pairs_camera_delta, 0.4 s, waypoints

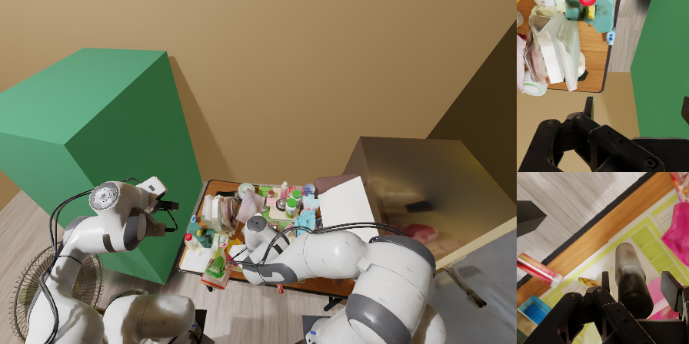R -11 399 1003, -2 66 75, -68 -56 47, 54. L -366 136 858, 0 23 97, -100 -3 0, 88. Camera 1123, 2 -66 -75

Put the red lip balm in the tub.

R: position x=+0 y=-1 z=-3 rotation rx=+0.2 ry=-0.1 rz=+0.0 grip=-1 | L: grip=+1
